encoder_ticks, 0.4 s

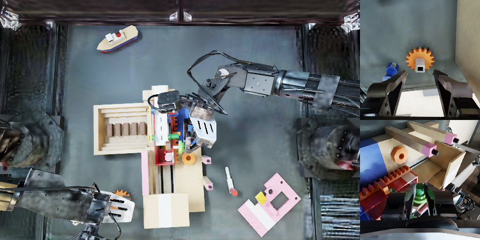R joints -22 15 14 56 66 -42, 2 -22 151, -67 37 -64, -70 -6 71, 13. L joints -21 0 33 -18 54 87, -162 182 85, -26 3 -97, -15 -99 1, 47. Camera 0 1 699, 12 0 -99, 1 -100 0
1797,2214,2203,2690,2802,1566,13,1812,2049,2426,1845,2658,3036,47

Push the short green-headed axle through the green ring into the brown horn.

1797,2219,2195,2687,2808,1565,0,1812,2049,2426,1845,2658,3036,47
